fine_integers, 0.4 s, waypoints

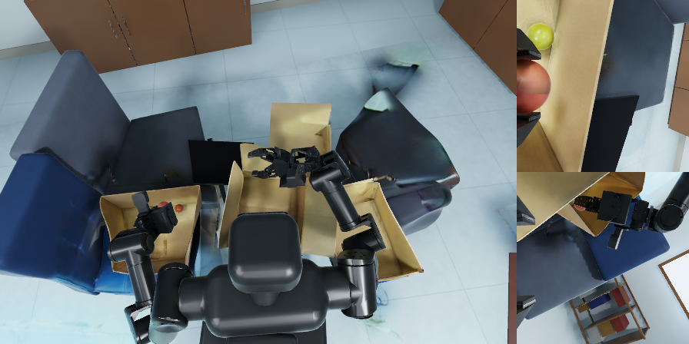R 442 12 478, 10 98 -19, 46 12 88, 66. L 424 391 207, 74 -5 -68, 10 -98 18, 53. Camera -115 10 1401, 49 -2 -87, -7 -100 -2
44244,1246,47808,-6305,-21710,-18446,6619,42437,39150,20676,27540,2538,12030,5277

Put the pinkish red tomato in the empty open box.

44244,1247,47806,-6317,-21704,-18448,6610,43086,26978,32079,23935,-957,12232,5020
